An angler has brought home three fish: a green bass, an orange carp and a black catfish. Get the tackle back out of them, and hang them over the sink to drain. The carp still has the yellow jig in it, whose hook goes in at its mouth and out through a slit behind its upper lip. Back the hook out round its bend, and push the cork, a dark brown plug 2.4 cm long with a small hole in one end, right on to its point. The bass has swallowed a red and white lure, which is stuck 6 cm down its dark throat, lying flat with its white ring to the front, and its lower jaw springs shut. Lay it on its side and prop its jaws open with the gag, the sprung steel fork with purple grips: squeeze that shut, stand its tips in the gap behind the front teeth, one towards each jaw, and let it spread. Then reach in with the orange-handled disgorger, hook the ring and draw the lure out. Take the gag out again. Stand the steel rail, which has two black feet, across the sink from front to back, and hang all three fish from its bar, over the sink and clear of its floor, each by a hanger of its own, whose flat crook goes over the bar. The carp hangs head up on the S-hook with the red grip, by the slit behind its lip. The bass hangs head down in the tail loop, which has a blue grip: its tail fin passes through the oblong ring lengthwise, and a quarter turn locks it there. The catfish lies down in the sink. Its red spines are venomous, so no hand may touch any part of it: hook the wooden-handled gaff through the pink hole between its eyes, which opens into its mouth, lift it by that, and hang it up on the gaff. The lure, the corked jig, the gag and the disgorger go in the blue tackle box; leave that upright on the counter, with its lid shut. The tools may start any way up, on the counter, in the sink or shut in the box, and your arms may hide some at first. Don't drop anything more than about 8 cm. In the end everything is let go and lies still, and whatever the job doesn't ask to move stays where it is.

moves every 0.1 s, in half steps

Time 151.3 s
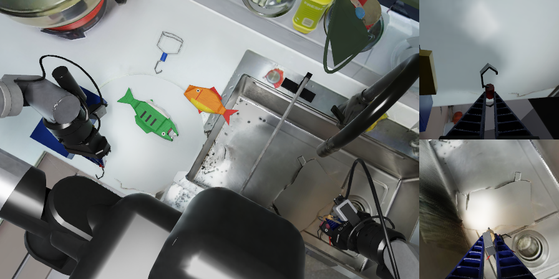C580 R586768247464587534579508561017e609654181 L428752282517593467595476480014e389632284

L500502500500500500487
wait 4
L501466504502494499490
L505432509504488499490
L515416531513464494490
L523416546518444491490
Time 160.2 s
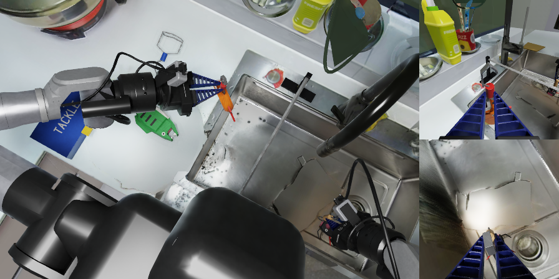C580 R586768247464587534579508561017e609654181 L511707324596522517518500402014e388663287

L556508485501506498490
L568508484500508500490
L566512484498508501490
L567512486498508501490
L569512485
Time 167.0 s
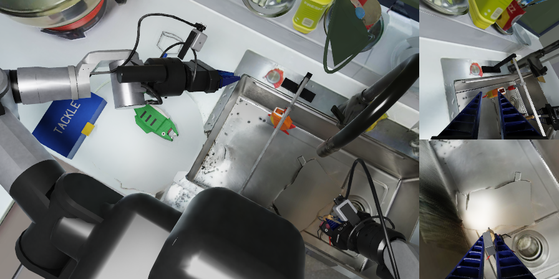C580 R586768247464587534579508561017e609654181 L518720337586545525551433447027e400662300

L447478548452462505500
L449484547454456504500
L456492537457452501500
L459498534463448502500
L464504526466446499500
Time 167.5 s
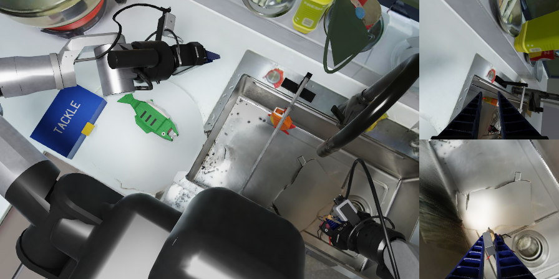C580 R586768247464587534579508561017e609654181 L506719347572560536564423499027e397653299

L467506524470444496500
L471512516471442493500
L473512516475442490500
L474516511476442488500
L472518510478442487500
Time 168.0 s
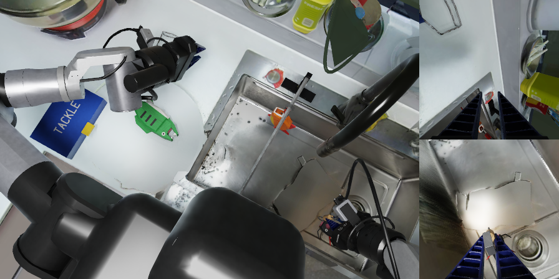C580 R586768247464587534579508561017e609654181 L496723353548568555541427555027e397664298

L473520507477440485500e515544502
L473520507479440485500e520544505
L473520507481442484500
L473520507481442482500
L471520508483440482500
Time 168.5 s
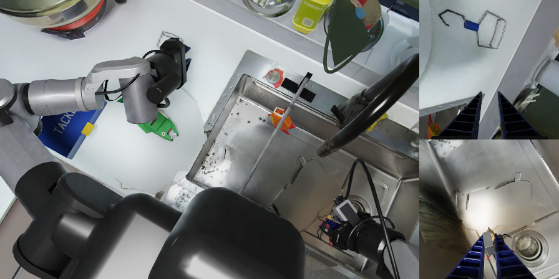C580 R586768247464587534579508561017e609654181 L487730354524575562491439578027e403676298

L469520508483438482500
L469520506483438482500
L469518508485438483500
L469520508485438483500
L467522509485438483500
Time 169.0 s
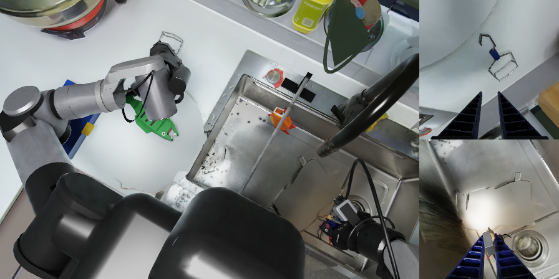C580 R586768247464587534579508561017e609654181 L478737355500583556439456566027e412687299

L465522509486438487500
L465522508488436487500e533504516
L472524512491450490500e519492518
L475528515493466496500
L488518509497482497500
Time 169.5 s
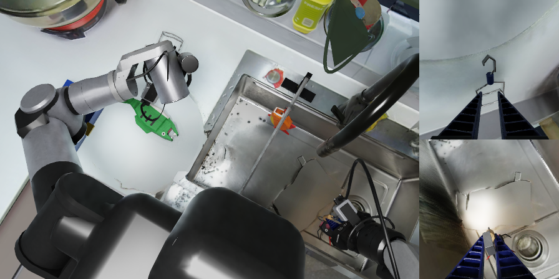C580 R586768247464587534579508561017e609654181 L470743358485588545413467536027e419690301

L499504504
hold
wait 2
L500512506
L497524513
L492530510
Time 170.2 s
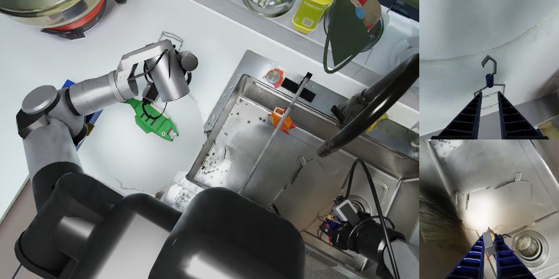C580 R586768247464587534579508561017e609654181 L470746360485588545412468534027e419691300

L494524508
L495518505e497492505
L497512503e498490507
L497508505
L499510504
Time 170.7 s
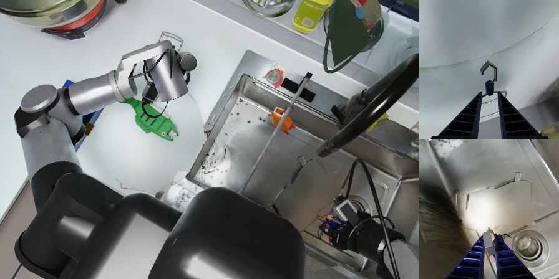C580 R586768247464587534579508561017e609654181 L469750361485588545412468534027e418690300

L498512507
L499510502
L498508501
L498508501
L498506501498498501473
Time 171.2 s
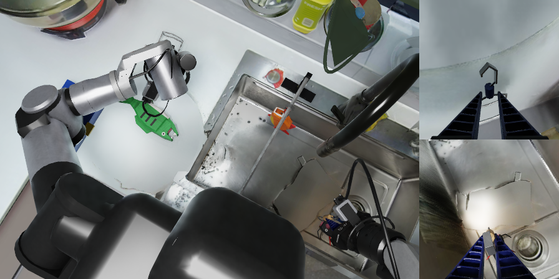C580 R586768247464587534579508561017e609654181 L468752362485588545412468534021e419691300

L500504500498498501473
L502500499500500500486
L502500499500502500486
L500500500500500500486
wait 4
L498474499501504502490
L495450497499506502490
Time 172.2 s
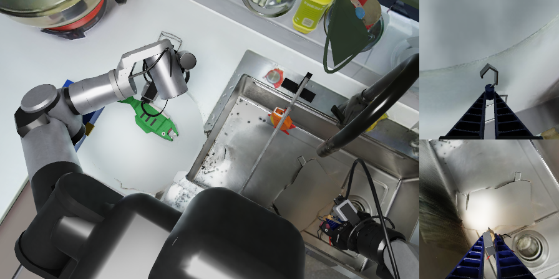C580 R586768247464587534579508561017e609654181 L467750361484589544412467535014e416688300

L478444494497532503490
L455452487495554505490
L437470482495560505490e390406468
L440478479495562505490e398392459
L434486479495562505490
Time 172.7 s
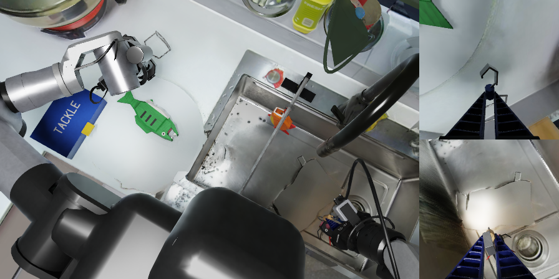C580 R586768247464587534579508561017e609654181 L455740357503590542443467575014e396667294

L435490476495562504490
L430498478499560502490
L430502480501550502490
L451508486501532504490
L465512485499532502490
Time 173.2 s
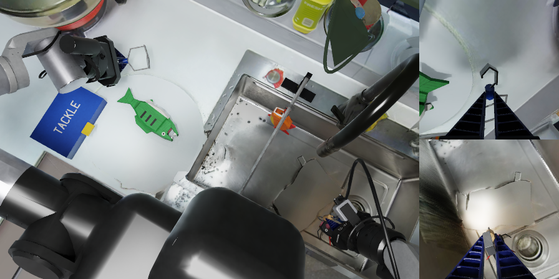C580 R586768247464587534579508561017e609654181 L442740352521591536484467593014e388640286

L468506488500530500490
L454506492502532501490e463552454
L466504491501530498490e470552458
L461500494501534498490
L470498496502528499490
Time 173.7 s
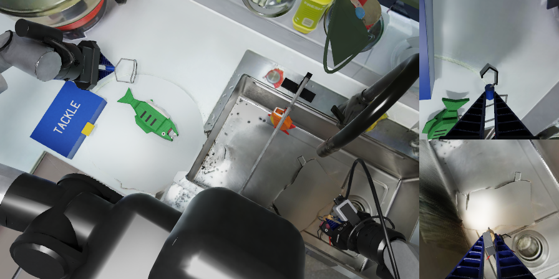C580 R586768247464587534579508561017e609654181 L432742348531591527514467593014e382649277

L457500493502536499490
L448508483500556500490
L435518482498558501490
L464532489500532500490
L494540500500506500490
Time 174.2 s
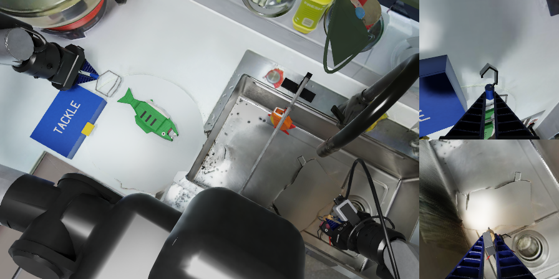C580 R586768247464587534579508561017e609654181 L421747344538591514547468582014e381658277

L506524498
L502504501
hold
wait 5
L505502496
L511504493502500499490
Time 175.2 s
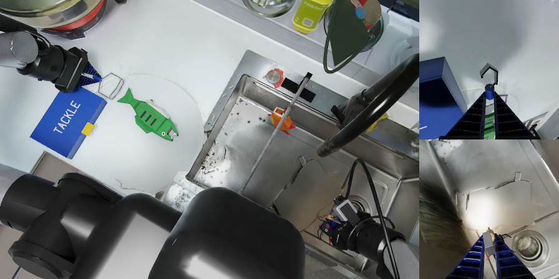C580 R586768247464587534579508561017e609654181 L422749344538591514548467581014e382659277

L512504491
L511504489502500499490
L516504489502504499490
L521502486499506498490
L524502487499508498490
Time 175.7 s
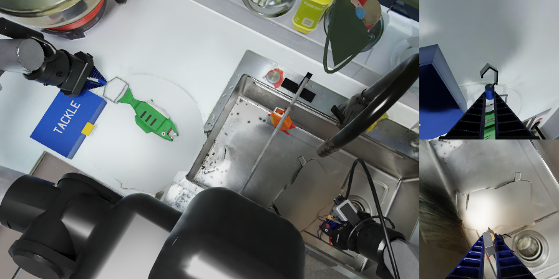C580 R586768247464587534579508561017e609654181 L426750341539591514550466580014e381659275

L524502487500508500490
L524500487500508500490
L520500488
L514502492498504501490
L507502494
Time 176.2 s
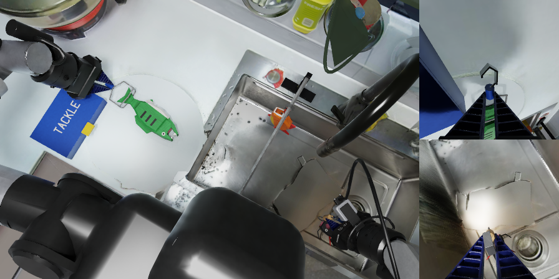C580 R586768247464587534579508561017e609654181 L431750338540591512554466577014e381659276

L507500496500502500490
L511500495500504500490
L512500492
L511500495500504500490
L505502496
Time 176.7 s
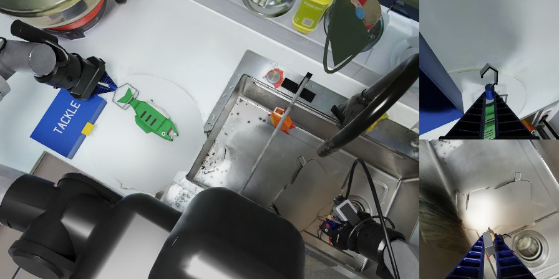C580 R586768247464587534579508561017e609654181 L433750337540591511556466575014e381658276

hold
hold
hold
L505492503518500497490
L508482508538500494490
L509480502542502495490
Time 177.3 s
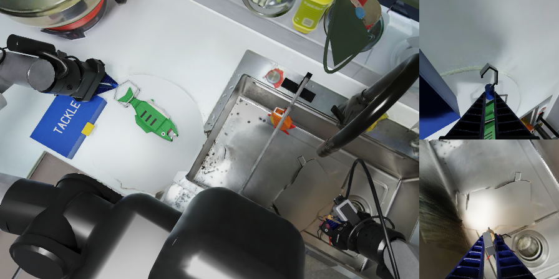C580 R586768247464587534579508561017e609654181 L434748339542588523556455569014e379658270

L509478504542502495490
L508478498542504495490
L504480493542506495490
L501482489542506495490
L499482488543506497490
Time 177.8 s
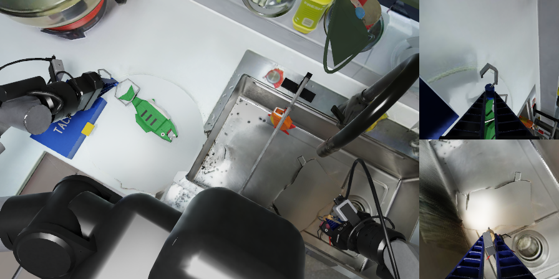C580 R586768247464587534579508561017e609654181 L435742339548567556557427539014e377667246

L496484486541508497490
L496484486541510497490
L496486493541510497490
L499484498541512497490
L502478499539514500490
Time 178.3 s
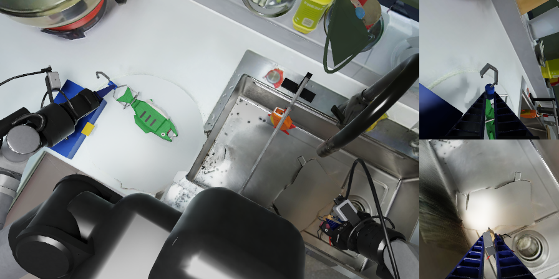C580 R586768247464587534579508561017e609654181 L436739335557542571559419501014e389687226

L502474499539514500490
L504472499540516502490
L503474497538518502490
L504472499536520503490
L504474499536522503490
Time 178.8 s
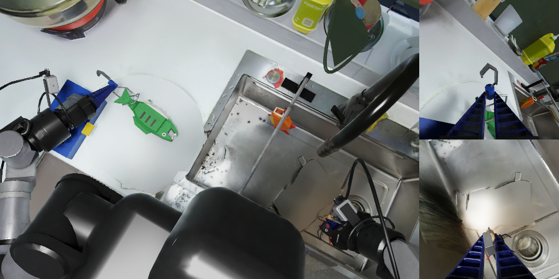C580 R586768247464587534579508561017e609654181 L438732334570518569558428461014e400700224

L507472496535524505490
L507470496535524505490
L511468503527522507490
L515470510519520507490
L525468514512522507490e506518552
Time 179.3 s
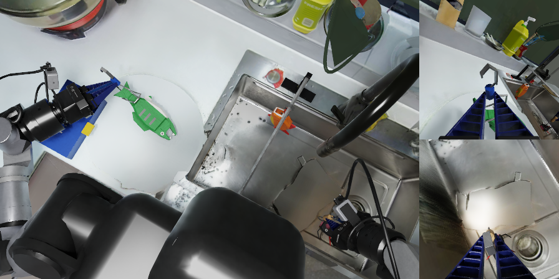C580 R586768247464587534579508561017e609654181 L442724334583508555550444433014e400704234

L528470519507520504490e509520556
L531464521509520504490
L531470514506520507490
L519484509503512503490
L507494502e509508510
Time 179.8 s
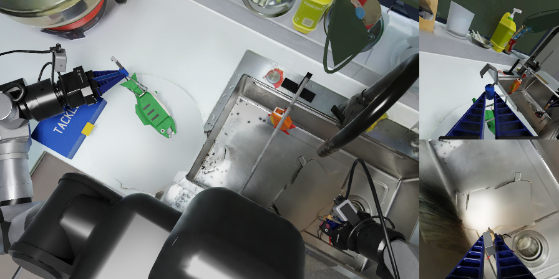C580 R586768247464587534579508561017e609654181 L448718337590509543541450424014e399705245

Le511510501
L501496502
hold
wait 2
L516486504503508503490
L531474506505518505490
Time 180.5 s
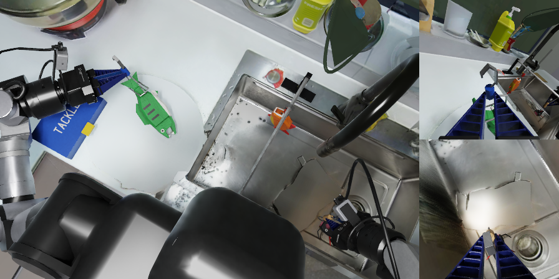C580 R586768247464587534579508561017e609654181 L450717338591510539539452422014e400706248

L547464504510528508490
L554462502511532509490e504496569
L557460497513532509490e511498572
L555458495514532506490
L554462485514534506490
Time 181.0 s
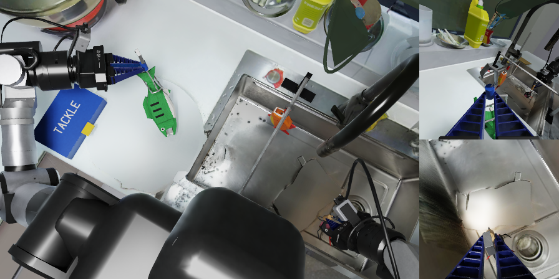C580 R586768247464587534579508561017e609654181 L464707337598515513517463409014e400703264

L554462479516534506490
L550464470519534507490
L546464463521534507490
L539466454522530504490
L535470447524528504490
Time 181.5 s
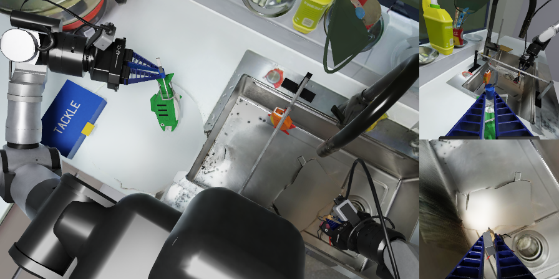C580 R586768247464587534579508561017e609654181 L476698327597520487491481402014e401700275

L527478439526526503490
L520482437527522501490
L522474452519510501490
L529464469511502503490
L545468482507498504490
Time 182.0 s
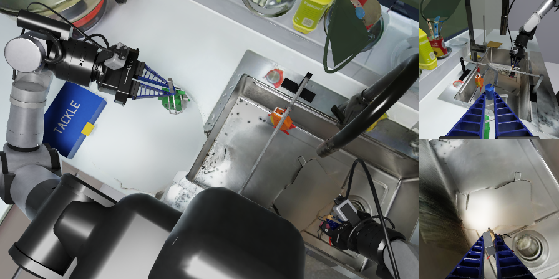C580 R586768247464587534579508561017e609654181 L483691316595526480481496402014e401700274

L557478489505494505490
L567488488505494503490
L569494485505496503490
L568498484505496503490
L569498485505496503490
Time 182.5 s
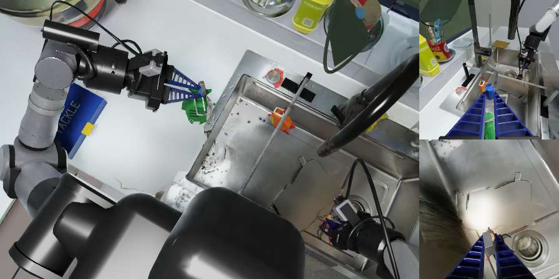C580 R586768247464587534579508561017e609654181 L498689314595530487487499401014e404701277

L568498484505496503490
L568498484505494505490
L568502484505494505490
L568504484507496502490
L561518481505494503490
